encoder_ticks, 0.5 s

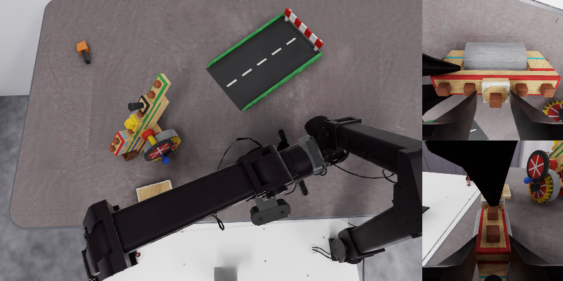R joints 9 103 46 -53 -74 -112, 197 -108 82, -24 94 -26, 97 24 0, 31. L joints -69 116 105 -77 -13 97, 185 -52 120, 21 4 -98, -25 97 -2, 39. Camera 76 32 765, 30 -1 -95, -5 -100 0
2147,3220,2568,1450,1207,777,31,1266,3371,3244,1176,1898,3153,39

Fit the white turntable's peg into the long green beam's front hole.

2147,3220,2568,1450,1207,777,0,1364,3334,3371,1090,1992,3052,54
